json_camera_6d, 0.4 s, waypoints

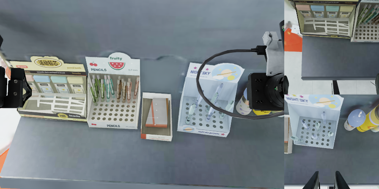R 244 2 514, 1 9 100, 100 0 -1, 20. L -271 -5 465, 2 9 100, 100 0 -2, 98. Camera 706, 0 -56 -83
{"right": {"position": [0.244, 0.002, 0.514], "rotation": [0.001, -0.996, 0.089, 1.000, 0.000, -0.013], "gripper": 0.020}, "left": {"position": [-0.271, -0.005, 0.465], "rotation": [-0.003, -0.996, 0.086, 1.000, -0.004, -0.018], "gripper": 0.098}}

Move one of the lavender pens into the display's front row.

{"right": {"position": [0.171, 0.022, 0.589], "rotation": [0.132, -0.991, 0.021, 0.987, 0.129, -0.095], "gripper": 0.020}, "left": {"position": [-0.271, -0.005, 0.465], "rotation": [-0.003, -0.996, 0.086, 1.000, -0.004, -0.018], "gripper": 0.098}}
